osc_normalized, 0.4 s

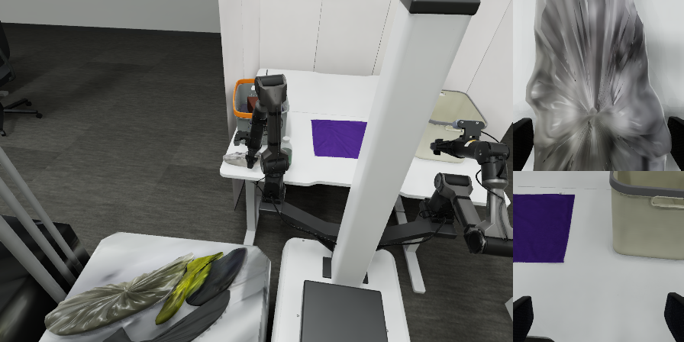R 102 -293 441, 84 7 -53, 8 -100 0, 100. L 212 434 209, -2 17 -99, 100 3 -1, 99. Camera -863 230 1077, 75 13 -65, 16 -99 0

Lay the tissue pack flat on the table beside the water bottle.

[0.000, 0.000, 0.000, 0.000, 0.000, 0.000, -1.00, -0.017, -0.022, 0.240, 0.002, -0.003, -0.003, -0.99]
